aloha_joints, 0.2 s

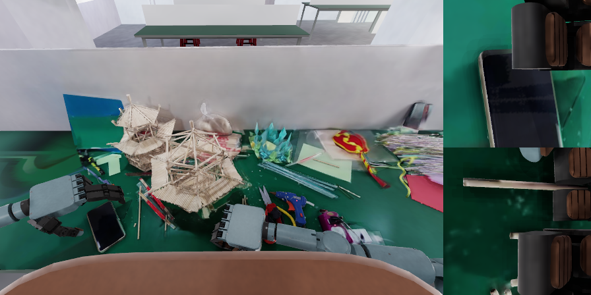R joints 124 -68 2 97 -44 -8 -104, 237 -30 3, -10 -10 -99, -66 -73 14, 9, tips -73 -82 100, -69 -98 103, -47 -109 102, -14 -82 62, 5 -92 54. L joints -61 -42 -123 100 -137 -70 -89, 312 390 64, -3 1 -100, 81 -58 -3, 119, tips -79 56 118, -106 188 105, -81 201 100, -12 82 61, 8 91 52. Torso joints 24. Base. Camera 57 -2 600, 72 -1 -70, -1 -100 0
[-1.069, -0.739, -2.143, 1.747, -2.387, -1.223, -1.561, 0.81, -0.079, 0.056, 0.118, -0.106, 0.188, 0.105, -0.081, 0.201, 0.100, -0.012, 0.082, 0.061, 0.008, 0.091, 0.052, 2.167, -1.189, 0.038, 1.692, -0.765, -0.134, -1.817, 0.06, -0.073, -0.082, 0.100, -0.069, -0.098, 0.103, -0.047, -0.109, 0.102, -0.014, -0.082, 0.062, 0.005, -0.092, 0.054, 0.024, 0.000, 0.000, 0.000]

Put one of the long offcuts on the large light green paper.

[-1.069, -0.739, -2.143, 1.747, -2.387, -1.223, -1.561, 0.82, -0.079, 0.056, 0.118, -0.106, 0.188, 0.105, -0.081, 0.200, 0.101, -0.012, 0.082, 0.061, 0.008, 0.091, 0.053, 2.159, -1.205, 0.045, 1.672, -0.769, -0.126, -1.821, 0.04, -0.072, -0.083, 0.098, -0.067, -0.095, 0.100, -0.045, -0.106, 0.100, -0.014, -0.082, 0.062, 0.005, -0.092, 0.054, 0.024, 0.000, 0.000, 0.001]
